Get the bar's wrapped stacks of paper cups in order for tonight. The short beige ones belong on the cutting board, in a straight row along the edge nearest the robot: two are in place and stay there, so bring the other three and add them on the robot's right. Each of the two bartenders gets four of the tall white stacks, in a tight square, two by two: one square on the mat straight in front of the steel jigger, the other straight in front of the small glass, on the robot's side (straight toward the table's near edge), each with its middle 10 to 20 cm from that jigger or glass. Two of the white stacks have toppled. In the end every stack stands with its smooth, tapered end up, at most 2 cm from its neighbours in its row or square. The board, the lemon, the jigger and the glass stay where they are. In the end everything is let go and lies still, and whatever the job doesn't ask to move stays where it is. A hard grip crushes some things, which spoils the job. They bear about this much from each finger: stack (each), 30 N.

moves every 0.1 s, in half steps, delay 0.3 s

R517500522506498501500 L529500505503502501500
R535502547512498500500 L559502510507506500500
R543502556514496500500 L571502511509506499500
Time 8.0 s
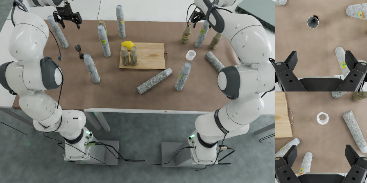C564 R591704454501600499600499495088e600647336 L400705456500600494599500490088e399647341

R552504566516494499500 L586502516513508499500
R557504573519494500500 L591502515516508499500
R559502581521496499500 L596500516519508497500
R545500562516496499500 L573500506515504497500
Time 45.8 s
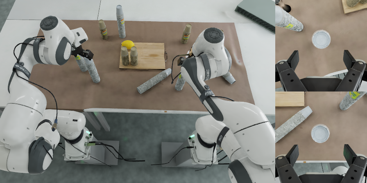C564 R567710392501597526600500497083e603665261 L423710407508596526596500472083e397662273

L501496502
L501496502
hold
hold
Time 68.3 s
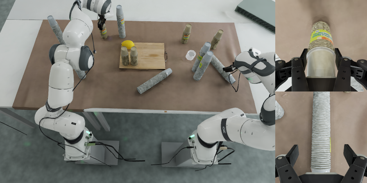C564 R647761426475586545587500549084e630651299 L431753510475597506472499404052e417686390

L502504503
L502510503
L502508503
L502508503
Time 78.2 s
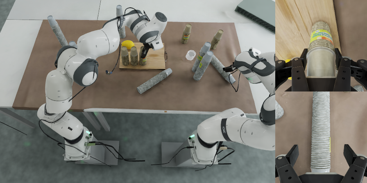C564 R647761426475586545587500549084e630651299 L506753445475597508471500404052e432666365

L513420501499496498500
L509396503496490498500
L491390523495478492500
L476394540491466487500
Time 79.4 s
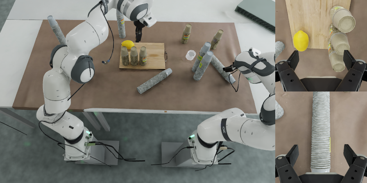C564 R647761426475586545587500549084e630651299 L495726460485599503502504400083e427665367

L479474542494470483500
L475474550495468482500
L474474555497466481500
L484480549496472483500
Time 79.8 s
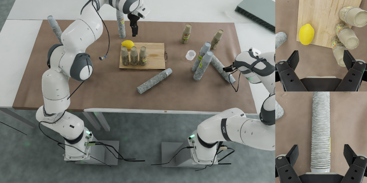C564 R647761426475586545587500549084e630651299 L489721467492600502520504402083e424665369

L482480557500470481500
L482478564501466480500
L489484557501472483500
L485484565502470482500
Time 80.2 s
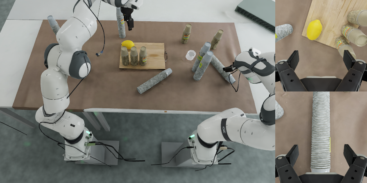C564 R647761426475586545587500549084e630651299 L482716474499600503536503407083e421665370

L483484573504466481500
L491490563502472482500
L485492569504470483500
L483492577504466483500
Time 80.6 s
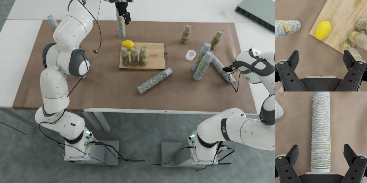C564 R647761426475586545587500549084e630651299 L476712482504600506551503414083e419666373

L491496568504472483500
L492500572505472485500
L492504569505472485500
L493504566505472485500
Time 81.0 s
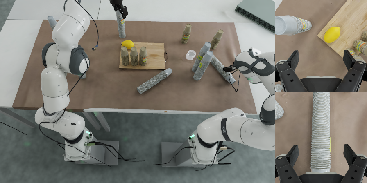C564 R647761426475586545587500549084e630651299 L470710491508599511565503424083e418668376

L499504553504480488500
L503506548502484489500
L505508542502486489500
L507508541503486491500
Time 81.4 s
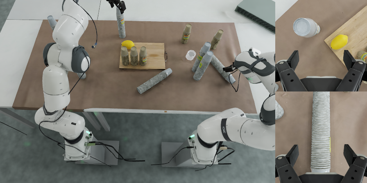C564 R647761426475586545587500549084e630651299 L466709499510598516576503435083e417672379

L507510536502488492500
L507510533502490492500
L508510531502492492500
L508510531502492492500
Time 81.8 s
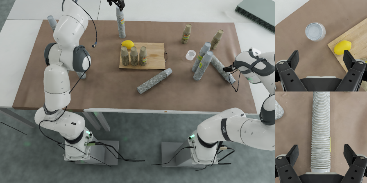C564 R647761426475586545587500549084e630651299 L464709504511597520581503442083e417674381

L507510529502492492500
L509508525500494493500
L510508520498498494500
L514508515498500494500
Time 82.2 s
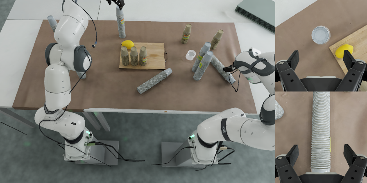C564 R647761426475586545587500549084e630651299 L463709507511597522584503446083e417676383

L514510510498500494500
L514510507497500495500
L513510506497500495500
L512506507
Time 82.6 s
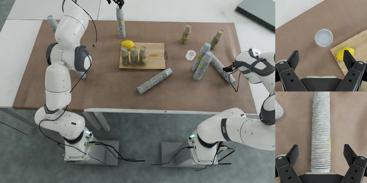C564 R647761426475586545587500549084e630651299 L462709509511597524585503448083e417677384

L509498506
L506488506
L503484501
L502486499
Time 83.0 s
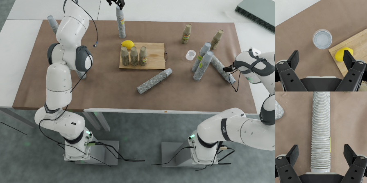C564 R647761426475586545587500549084e630651299 L463712509513597521586500448083e418679385

L501492497
hold
L499504498
L499504498
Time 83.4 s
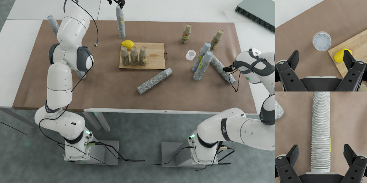C564 R647761426475586545587500549084e630651299 L464710510514597522586500448083e418681386

L499504498
L499504498
L499504498
L499504498
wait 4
L497496499
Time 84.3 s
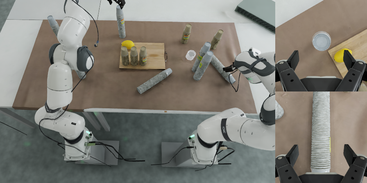C564 R647761426475586545587500549084e630651299 L464711510514597522586500448083e418681386

L497496499
R491526513500498500500 L497496499
R485552524500496500500 L499496498
R487552525 L499496498
R486564530 L498496497
R490566533
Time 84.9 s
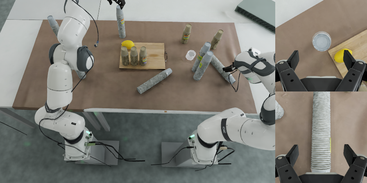C564 R647762426474586545587501549084e631651301 L464711510513597522586500448083e418681386

R492562531
R495556529
R499540520
R503528515
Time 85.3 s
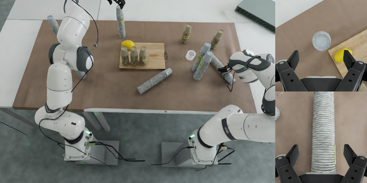C564 R643771431473586544587502549084e634651310 L464710510513597522586500448083e418680386

R504518507
R505512504
R506508501
R504506500
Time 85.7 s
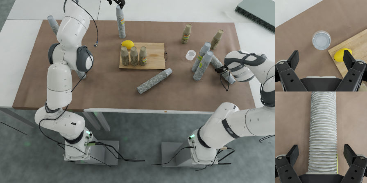C564 R641777434474586544587501549084e636652318 L464710510513597522586500448083e418680386

R503504498
R503504498
R503504498502496499468
R503504498502496499468
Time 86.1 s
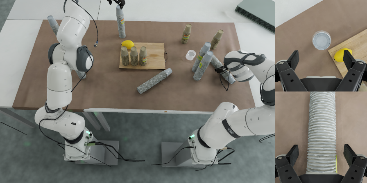C564 R642778435474586544587501549084e637652319 L464710510513597522586500448083e418680386

R502504499502498499468
R502502499500500500484
hold
hold
